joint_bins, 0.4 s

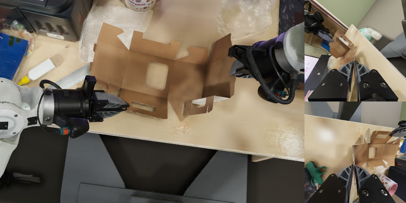R joints -148 45 120 -110 -17 -27 17, 368 -120 117, 3 40 -91, 4 91 40, 2. L joints 116 -53 -92 -110 23 -47 -50, 272 111 64, 22 -86 -45, -63 23 -74, 1. Camera 105 22 811, 24 3 -97, 13 -99 0

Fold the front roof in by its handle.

128 128 128 128 128 128 128 0 132 127 126 98 153 146 121 0
